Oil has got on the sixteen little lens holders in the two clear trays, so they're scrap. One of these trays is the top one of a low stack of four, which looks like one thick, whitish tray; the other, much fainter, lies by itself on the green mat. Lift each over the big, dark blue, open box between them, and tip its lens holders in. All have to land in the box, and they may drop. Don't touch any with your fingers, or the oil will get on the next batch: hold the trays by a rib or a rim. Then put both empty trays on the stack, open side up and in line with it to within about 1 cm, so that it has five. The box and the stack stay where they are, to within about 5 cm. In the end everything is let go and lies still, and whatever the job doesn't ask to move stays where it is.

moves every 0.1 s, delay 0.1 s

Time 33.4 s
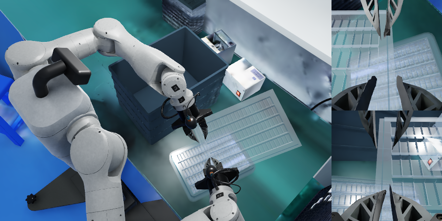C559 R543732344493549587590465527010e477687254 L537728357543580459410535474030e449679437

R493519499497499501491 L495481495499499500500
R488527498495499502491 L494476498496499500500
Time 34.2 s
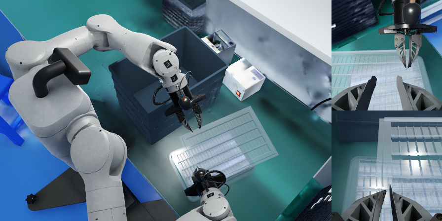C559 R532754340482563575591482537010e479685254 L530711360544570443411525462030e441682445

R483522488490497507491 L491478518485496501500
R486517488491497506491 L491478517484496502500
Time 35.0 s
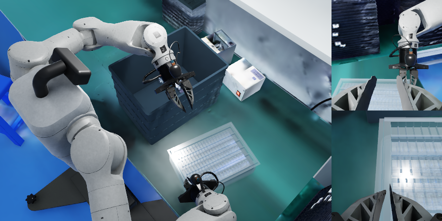C559 R524763333469572562589500545010e482684255 L523695370547546425414505449030e425691454

L500500502e497496503
Le499495503
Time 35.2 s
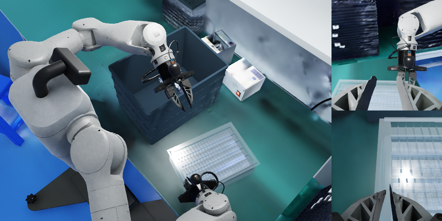C559 R524763333469572562589500545010e482685255 L523694370547544424414503449030e424692454

hold
hold
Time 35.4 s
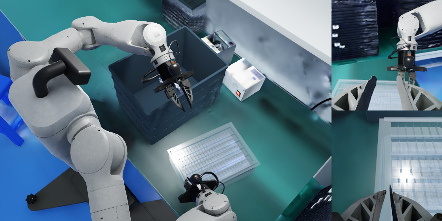C559 R524763333469572562589500545010e482685255 L523694370547544424414503448030e424691454

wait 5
R500504500
R500507500
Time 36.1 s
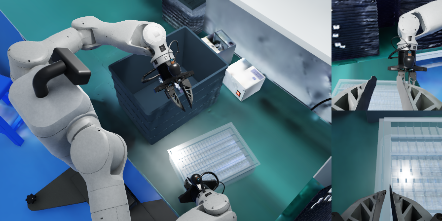C559 R524764333469572562589500545010e482685255 L523694370548544424415503448030e424691454

R500510501
R500512501
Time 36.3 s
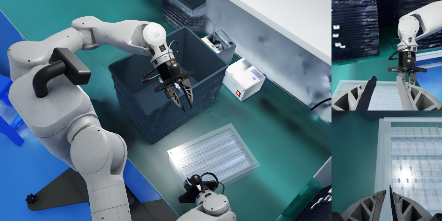C559 R524765333469572562590500545010e483685255 L523694370548544424415503448030e424691454

R500512500
R500510500
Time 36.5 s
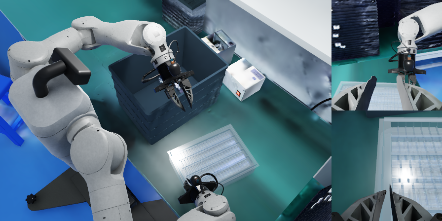C559 R524768333469572562590500545010e484685255 L523694370548544424415503448030e424691454

R500507500
R500504501
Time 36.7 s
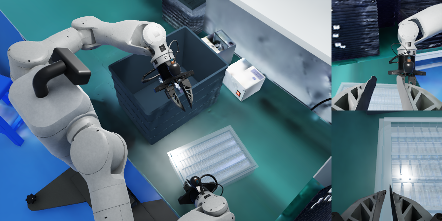C559 R524770333469572562590500545010e485685256 L523694370548544424415503448030e424691454

R500502501501500500521
R500501500501500500521
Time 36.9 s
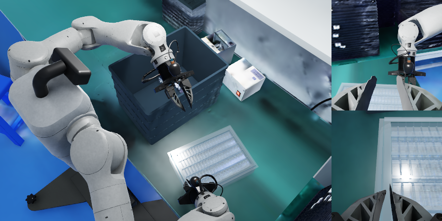C559 R524771333469572562589500545012e485685256 L523694370548544424415503448030e424691454

R501500500500500500516
hold
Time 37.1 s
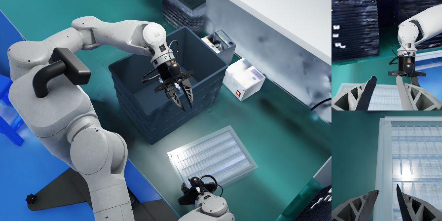C559 R524771333469572562589500545030e485685256 L523694370548544424415503448030e424691454

hold
hold
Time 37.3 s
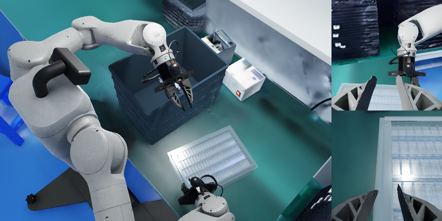C559 R524771333469572562589500545030e485685256 L523694370548544424415503448030e424691454

hold
R500496501
R500493500
R499486499
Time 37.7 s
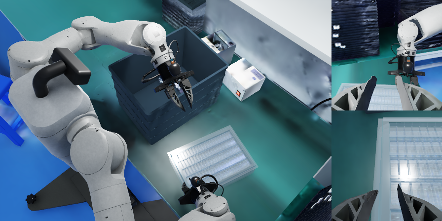C559 R525770333469572562590500545030e485685256 L523694370548544424415503448030e424691454

R499480498
R502474494
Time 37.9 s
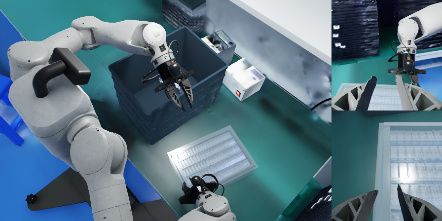C559 R525767333469572562590500545030e484685255 L523694370548544424415503448030e424691454

R504470489
R507473485
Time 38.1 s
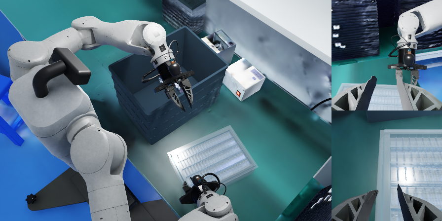C559 R525761331469572562589500545030e482685255 L523694370548544424415503448030e424691454

R507477484
R506485487
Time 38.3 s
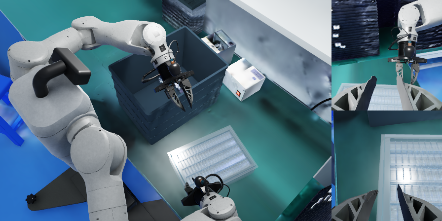C559 R527755328469572562589500545030e480685254 L523694370548544424415503448030e424691454

R504491491
R501496495
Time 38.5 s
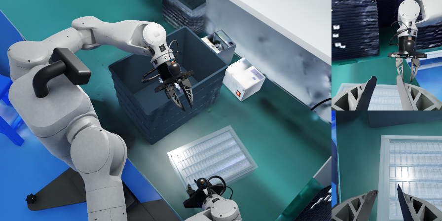C559 R528752326469572562589500545030e479684254 L523694370548544424415503448030e424691454

R500499498e500495499
Re500495499
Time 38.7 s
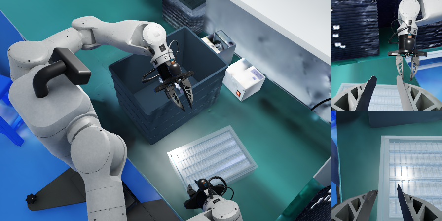C559 R528752326469572562589500545030e479684254 L523694370548544424415503448030e424691454

R499501498
hold
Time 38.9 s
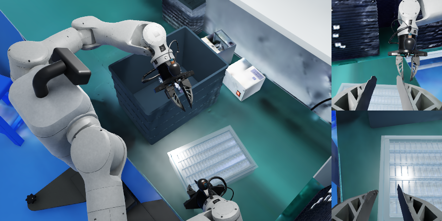C559 R528752326469572562590500545030e479683253 L523694370548544424415503448030e424691454

hold
hold
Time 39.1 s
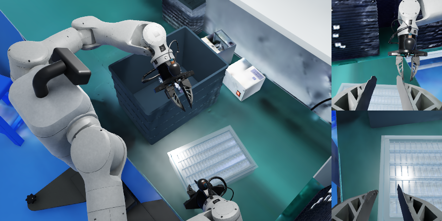C559 R528752326469572562589500545030e479683253 L523694370548544424415503448030e424691454

hold
hold
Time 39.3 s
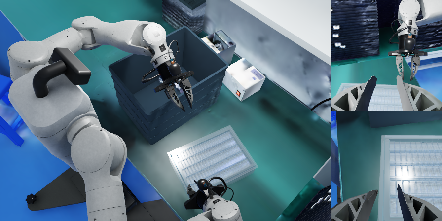C559 R528752325469572562589500545030e479683253 L523694370548544424415503448030e424691454

hold
hold
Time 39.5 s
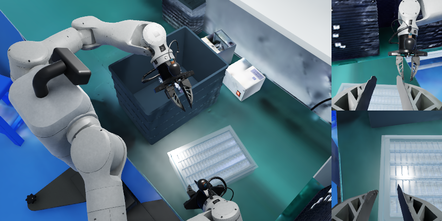C559 R528752325469572562589500545030e479683253 L523694370548544424415503448030e424691454

hold
hold
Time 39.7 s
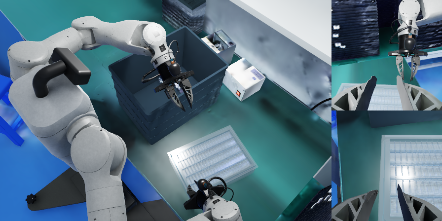C559 R528752325469572562589500545030e479683253 L523694370548544424415503448030e424691454

hold
hold
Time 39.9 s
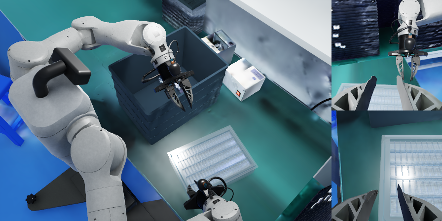C559 R528752325469572562589500545030e479683253 L523694370548544424415503448030e424691454

hold
hold
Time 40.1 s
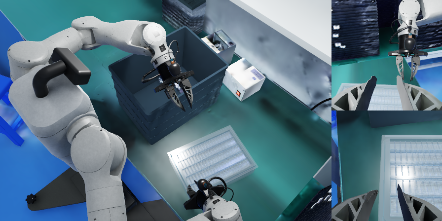C559 R528752325469572562589500545030e479683253 L523694370548544424415503448030e424691454

done
